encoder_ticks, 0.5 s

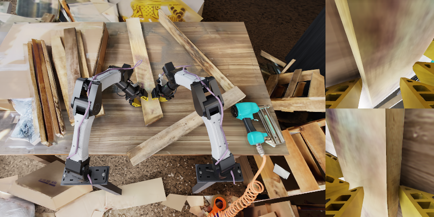R joints 24 136 102 -44 -35 18, 408 -23 25, -7 59 -80, 14 -79 -60, 43. L joints -19 139 107 -60 42 -26, 389 55 27, -24 -62 -74, 21 -78 59, 48. Camera -162 -50 903, 50 0 -87, -2 -100 -1
2320,3591,3205,1552,1653,2258,43,1827,3628,3262,1370,2524,1751,48

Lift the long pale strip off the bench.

2330,3584,3252,1496,1641,2257,44,1815,3611,3291,1353,2527,1746,48
